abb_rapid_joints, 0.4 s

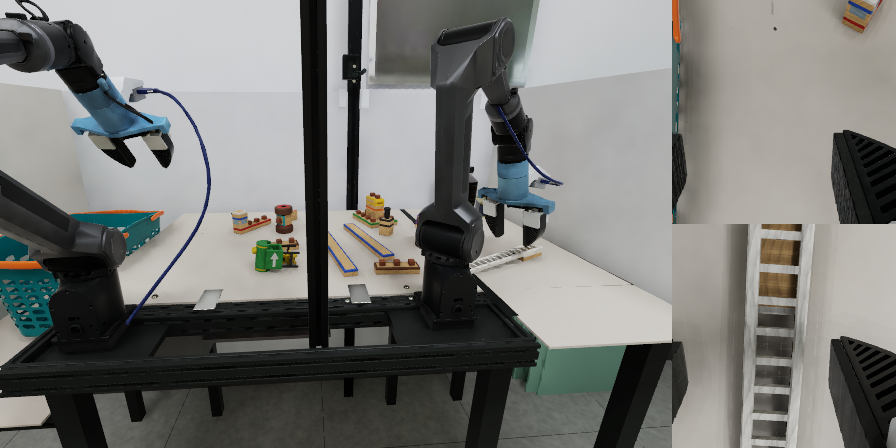R joints -51 85 -47 -5 41 19, 180 -524 61, 12 -25 -96, -91 -41 -1, 59. L joints 3 41 -49 -9 61 12, 218 272 235, 66 -7 -75, -9 -100 1, 59. Camera -494 -54 318, 95 -8 -31, -9 -100 0
T_ROB_R: MoveAbsJ [-50.7,84.9,-46.9,-4.8,41.5,19.2], vmax, fine, tool0;
T_ROB_R: g_MoveTo 59.1;
T_ROB_L: MoveAbsJ [3.3,41.2,-48.5,-9.2,60.8,11.6], vmax, fine, tool0;
T_ROB_L: g_MoveTo 59.4;

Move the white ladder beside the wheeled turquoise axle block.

T_ROB_R: MoveAbsJ [-51.2,85.4,-47.2,-5.3,41.5,19.5], vmax, fine, tool0;
T_ROB_R: g_MoveTo 59.8;
T_ROB_L: g_MoveTo 60.3;
